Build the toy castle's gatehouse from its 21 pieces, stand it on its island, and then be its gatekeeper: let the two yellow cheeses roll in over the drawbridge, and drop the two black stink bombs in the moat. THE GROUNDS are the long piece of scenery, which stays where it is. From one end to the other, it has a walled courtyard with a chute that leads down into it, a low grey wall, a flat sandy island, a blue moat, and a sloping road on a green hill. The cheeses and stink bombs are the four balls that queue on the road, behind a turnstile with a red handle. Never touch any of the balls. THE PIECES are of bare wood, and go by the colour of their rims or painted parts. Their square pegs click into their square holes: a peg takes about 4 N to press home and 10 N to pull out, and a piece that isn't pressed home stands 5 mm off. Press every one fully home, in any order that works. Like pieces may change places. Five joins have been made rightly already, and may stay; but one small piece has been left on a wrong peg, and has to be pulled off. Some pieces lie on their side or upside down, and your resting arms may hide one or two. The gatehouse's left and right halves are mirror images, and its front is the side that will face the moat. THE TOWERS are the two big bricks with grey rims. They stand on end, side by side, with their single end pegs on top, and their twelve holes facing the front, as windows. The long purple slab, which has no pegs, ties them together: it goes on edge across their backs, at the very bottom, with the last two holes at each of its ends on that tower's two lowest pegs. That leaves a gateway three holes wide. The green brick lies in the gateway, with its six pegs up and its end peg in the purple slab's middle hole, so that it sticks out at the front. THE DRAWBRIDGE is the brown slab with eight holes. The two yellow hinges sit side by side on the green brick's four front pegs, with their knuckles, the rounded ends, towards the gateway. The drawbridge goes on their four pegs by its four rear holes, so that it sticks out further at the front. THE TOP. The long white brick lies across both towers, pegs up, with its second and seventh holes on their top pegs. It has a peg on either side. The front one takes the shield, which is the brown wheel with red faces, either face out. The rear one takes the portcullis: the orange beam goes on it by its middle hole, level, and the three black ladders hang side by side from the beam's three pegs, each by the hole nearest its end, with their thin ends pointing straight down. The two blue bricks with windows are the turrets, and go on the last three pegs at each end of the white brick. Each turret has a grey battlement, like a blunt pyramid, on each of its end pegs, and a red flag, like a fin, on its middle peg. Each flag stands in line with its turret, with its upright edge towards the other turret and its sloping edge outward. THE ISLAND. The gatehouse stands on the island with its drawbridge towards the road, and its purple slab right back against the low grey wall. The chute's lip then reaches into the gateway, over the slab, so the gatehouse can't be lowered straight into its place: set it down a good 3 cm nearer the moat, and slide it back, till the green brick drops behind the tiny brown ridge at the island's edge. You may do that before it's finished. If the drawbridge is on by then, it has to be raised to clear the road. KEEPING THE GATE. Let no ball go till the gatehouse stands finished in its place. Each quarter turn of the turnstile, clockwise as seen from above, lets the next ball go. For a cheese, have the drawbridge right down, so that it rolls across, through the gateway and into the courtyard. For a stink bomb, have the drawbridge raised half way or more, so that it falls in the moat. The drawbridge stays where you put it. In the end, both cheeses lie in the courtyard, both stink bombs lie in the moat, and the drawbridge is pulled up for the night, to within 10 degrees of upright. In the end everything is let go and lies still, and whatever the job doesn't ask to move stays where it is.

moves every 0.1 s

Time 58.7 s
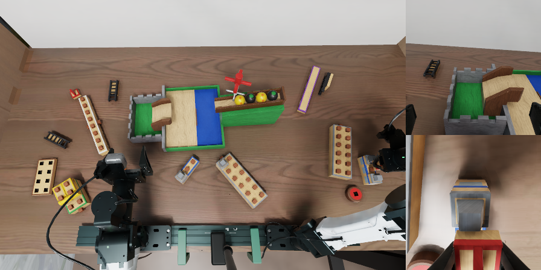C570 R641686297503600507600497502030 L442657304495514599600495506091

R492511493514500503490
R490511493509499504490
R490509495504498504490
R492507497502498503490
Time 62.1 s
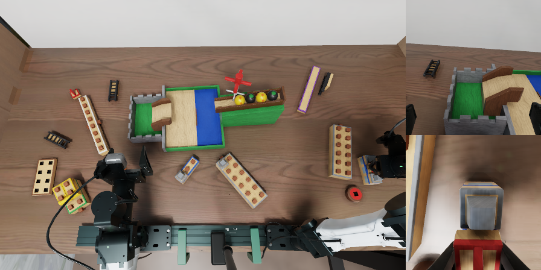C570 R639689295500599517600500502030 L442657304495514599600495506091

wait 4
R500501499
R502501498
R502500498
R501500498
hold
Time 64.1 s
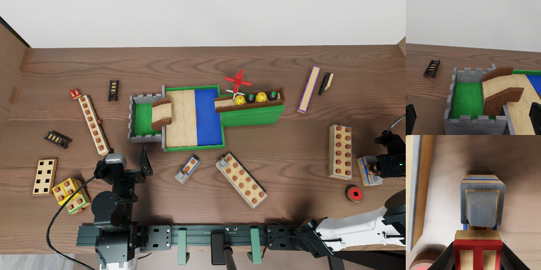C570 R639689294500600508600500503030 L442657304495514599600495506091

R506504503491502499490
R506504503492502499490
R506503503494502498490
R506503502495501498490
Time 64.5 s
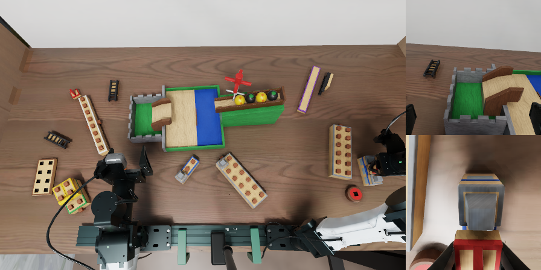C570 R639689294500600504600500503030 L442657304495514599600495506091

R505503502496501499490
R504503503496501499490
R504503504496501499490
R504503503496501499490
R504503503497501499490
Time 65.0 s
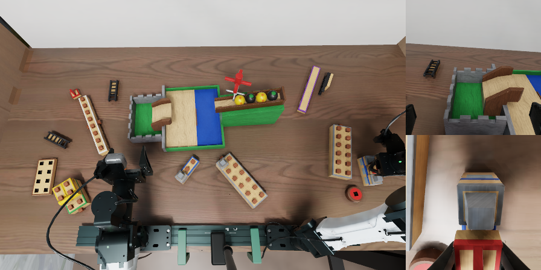C570 R639689294500600504600500503030 L442657304495514599600495506091

R505503503497501499490
R504503503497501499490
R504503503497501499490
R504503503497501499490
R504503503497501500490
R504503503497501499490
R504503503497501500490
R503503502
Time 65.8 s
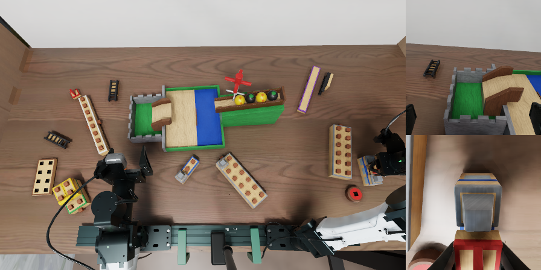C570 R639689294500600503600500502030 L442657304495514599600495506091

R503503502
R502502502
R502502502
R503502502
R503502502
R503502502
R503502502
R502502502
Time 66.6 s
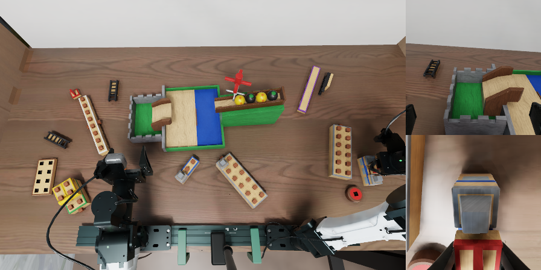C570 R640689294500600502600500502030 L442657304495514599600495506091

R502502502
R501502501
R501502501
R501502501
R501502501
R501502501
R501501501
hold
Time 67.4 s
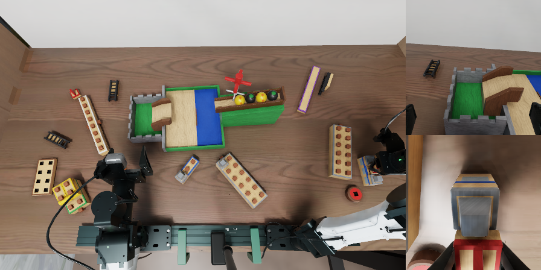C570 R640690294500600501600500502030 L442657304495514599600495506091

hold
hold
hold
R499501500
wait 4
R498501499
R498501499
R498501499
R498501499
R498501499
R498501499
R498501499
R498501499
R498501499
R498501499
R498501499
R498501499
R498501499
R498501499
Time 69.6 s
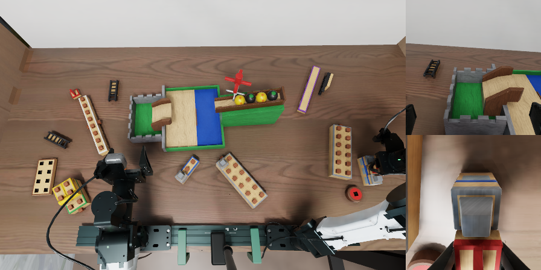C570 R639690294500600500600500502030 L442657304495514599600495506091

hold
hold
R501499500
hold
R501499500
R501499500
R501499500
R502499500501500499490
R502499501
R502499501
R502498501
R502498501
R502498501
R502498501
R502498501
R502498501
R501498500
R501498500
R501498500
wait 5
R500500500
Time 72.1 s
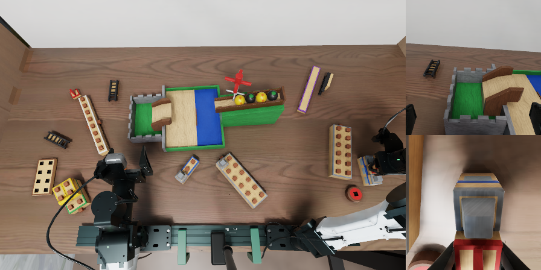C570 R639690294501600500600499502030 L442657304495514599600495506091

hold
R500502500
R499502500
hold
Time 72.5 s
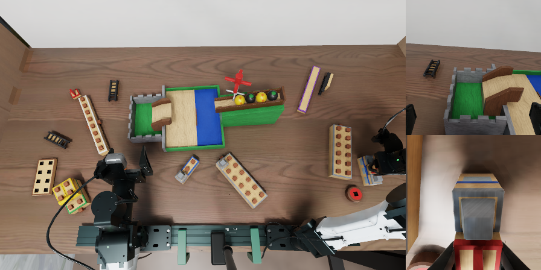C570 R639691294501600500600499502030 L442657304495514599600495506091

hold
R500502500499500501490
R500504500
R500506500
R500509499
R499509499
R498508498
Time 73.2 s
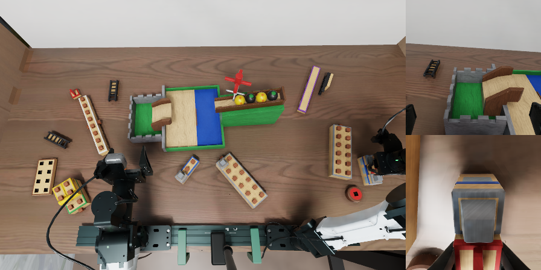C570 R639691294501600501600499502030 L442657304495514599600495506091

R498506498
R499506499
R499506499
R499506499
R499506499
R499506498
R499506499
R499506499
R499506499
R499506499
R499506499
R499505499
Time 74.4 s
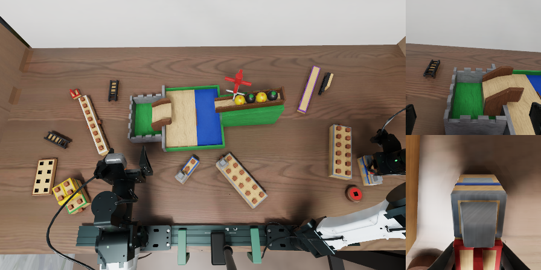C570 R639692294501600500600499502030 L442657304495514599600495506091

R499503499
R499503499
R499503499
R499503499
R499503499
R500503499
R499503499
R499502499
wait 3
R499508499
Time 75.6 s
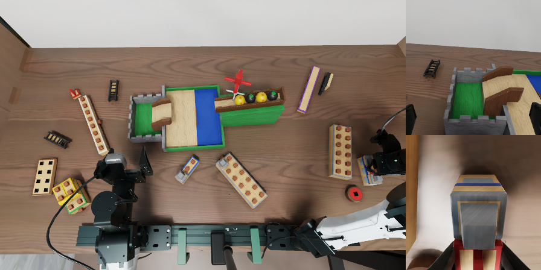C570 R639692294501600500600499502030 L442657304495514599600495506091

R499515499
R497520497498500502490
R494523495497500504490
R493527494496500505490
R491531493496500506490
R492531493496500506490
R491530494496500506490
R491529494496500505490
R492528495496500505490
R494518496498500503490
R497508497499500502490
R498505498499500501490
R499498500500500500490
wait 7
R500497500
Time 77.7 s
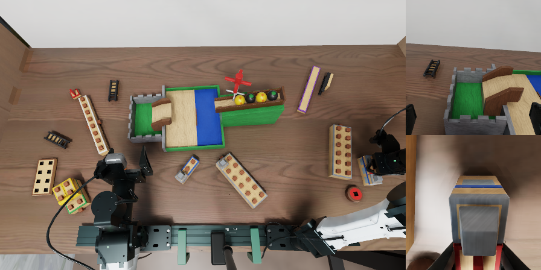C570 R639693294501600500600499502030 L442657304495514599600495506091

R500497500500500500528
R501497500500500500528
R501497500500500499517
R502495501
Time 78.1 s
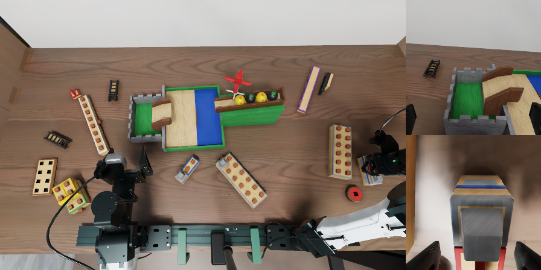C570 R639694294500600499600500502057 L442657304495514599600495506091

R502494501
R502494501
R502494501
R502494501
R502494501
R502494501
R502494501
R502494501
R502495501
R502495501
R502495501
R502495501
R502495501
R502495501
R501497501
R501498501
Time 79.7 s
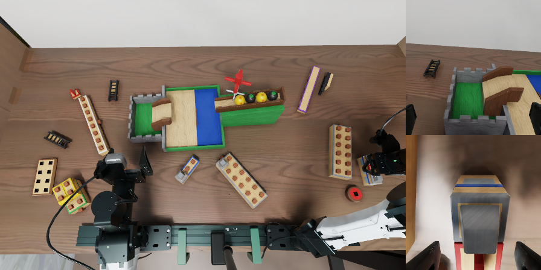C570 R639693294501600500600499502057 L442657304495514599600495506091

hold
hold
R501492501 L497494500498499500460
R501486501 L495488501496498500460
R503474503 L490474504492496499469
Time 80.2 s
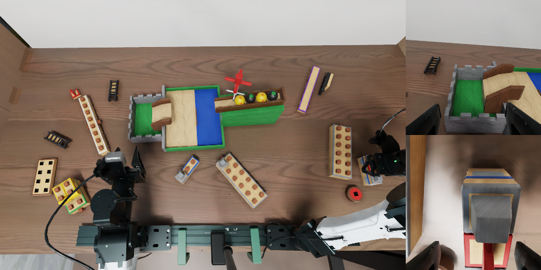C570 R638691293498600498600502502057 L442656304494518598600495507048

R507466505502500498500 L486463507491494499486
R508468506503500497500 L482459513490493499493
R508474506503500497500 L479461518490492499500
R505482504 L480468518491492499500
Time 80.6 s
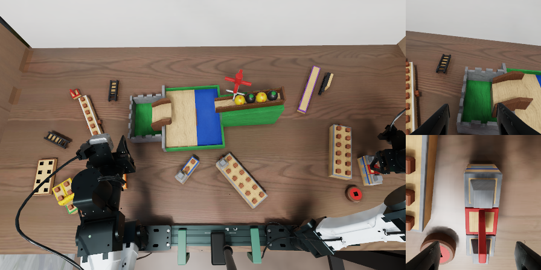C570 R638682294499600499600501502057 L437645308488532594599495514038

R505489503 L479472522491493499500
R505493503 L476474526491493498500
R504495503 L474474529491492498500
R504495503 L474479531492493499500
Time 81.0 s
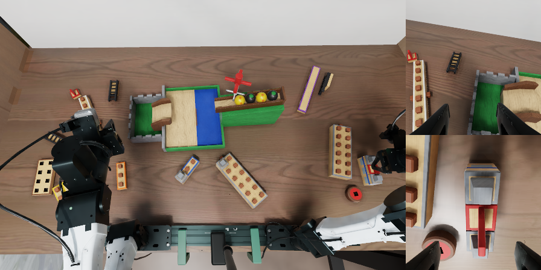C570 R638681294499600499600501502057 L430639317483544588598495521038

R504495503 L473482532492493499500
R504496503 L471485532492492499500
R502498502 L478487523495494499500
L476492523495494499500
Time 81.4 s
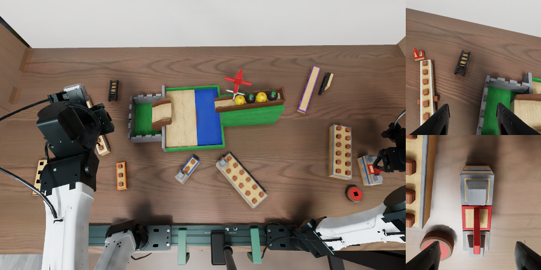C570 R639680294501600500600499502057 L423637328479554582596495527038

L473492526495494499500
L469496532494493499500
L477497523495495499500
L476499522496495499500
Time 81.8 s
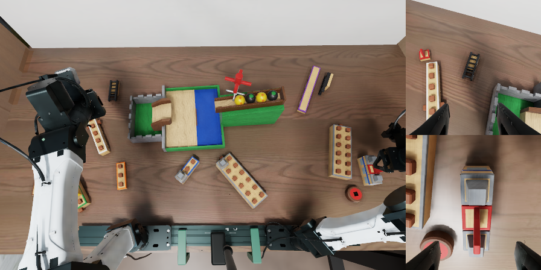C570 R639680294501600500600499502057 L416638337477561576595496532038

L472501525495494499500
L467505530494493499500
L475505521495495499500
L474507519496495499500
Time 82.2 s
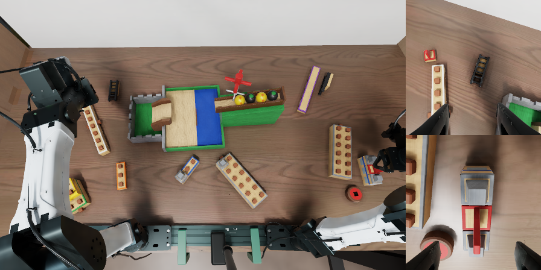C570 R639680294501600500600499502057 L408641345475567570593496536038

L472508522496495499500
L468513527494494499500
L475512519495495499500
L475513517496495499500
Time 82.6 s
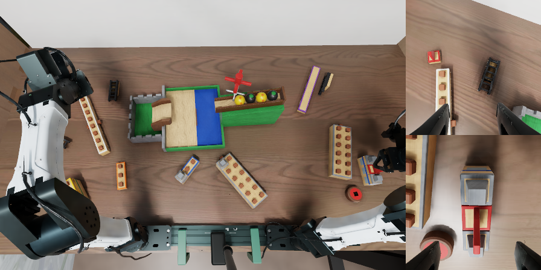C570 R639680294501600500600499502057 L401647352474572565592497540038

L472514518496495499500
L467520521495494498500
L474518515495495499500
L475520513495495499500
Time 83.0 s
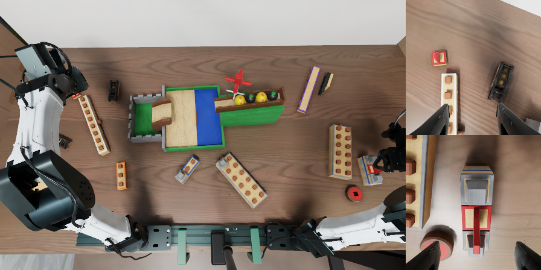C570 R639680294501600500600499502057 L394654358474576559590497544038

L473519515496495499500
L468525517495494499500
L474522511495495499500
L476524509495495499500
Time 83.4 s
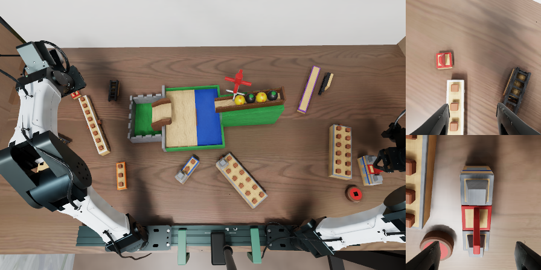C570 R639680294501600500600499502057 L387662363473580554588498547038

L474524511496495499500
L470530512496495498500
L476527507496496498500
L477529505495496498500
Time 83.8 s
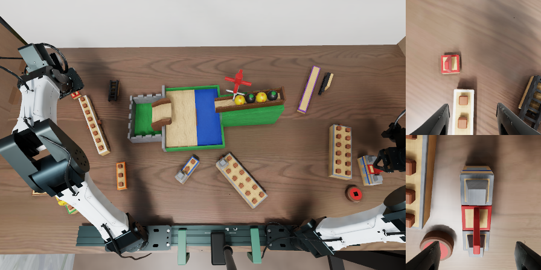C570 R639680294501600500600499502057 L380671366473583549587498550038

L477528508496496499500
L476530509496496499500
L481527504496496499500
L483523502497496499500
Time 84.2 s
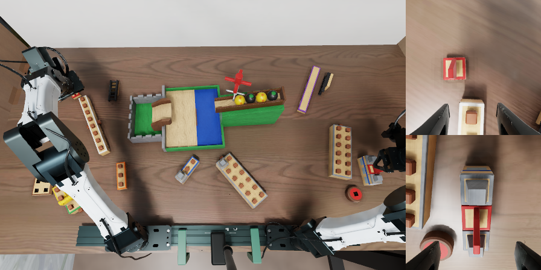C570 R639680294501600500600499502057 L376680369474585545586499552038

L484518502498497500500
L484516502498497500500
L485517501498497500500
L487516501498497500500
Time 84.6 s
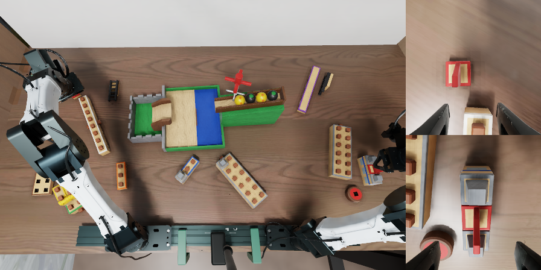C570 R639680294501600500600499502057 L373685370474586544585499553038

L489511500498497500500
L490509500
L490509501
L489511501
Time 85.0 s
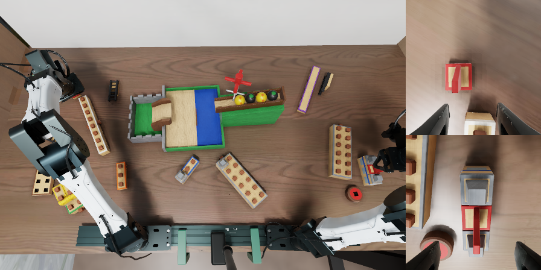C570 R639680294501600500600499502057 L372687371474586543585499553038

L489513501
L489512500
L490508500
L491504500
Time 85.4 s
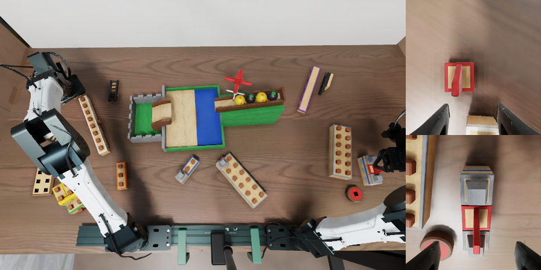C570 R639680294501600500600499502057 L372689371475587542585499553038

L491502501
L491502501
L491503501
L491503500
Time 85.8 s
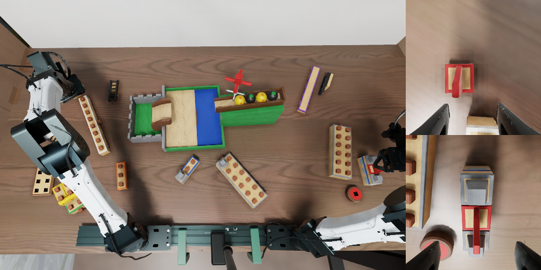C570 R639680294501600500600499502057 L372689371474587542585499553038

L491504500
L491504500
L491504500
L491504500
L491504500
L493503499
L495502500
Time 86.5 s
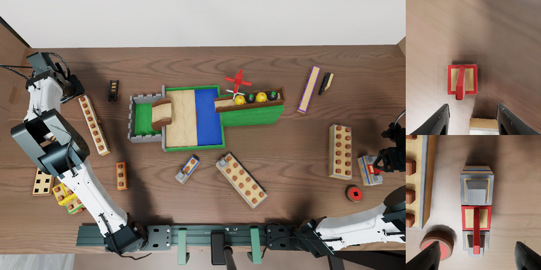C570 R639680294501600500600499502057 L371690371474587542584500554038

L495501501
L495501500
L495501501
L495501500
L495501500
L495502500
L495502500
L495502500
L495501500
L495502500
L496501500
L496501500
L496501501
L493506503
L491510505
L490513504500500500500
L491512503
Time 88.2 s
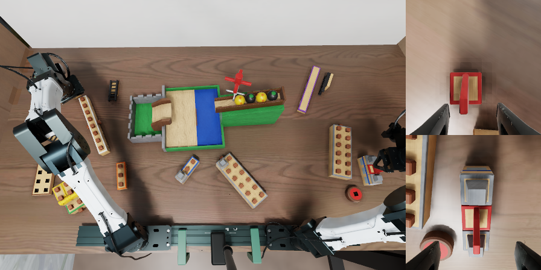C570 R639680294501600500600499502057 L369693372473587542584500554038

L492508503
L493506505
L495506505
L495508505
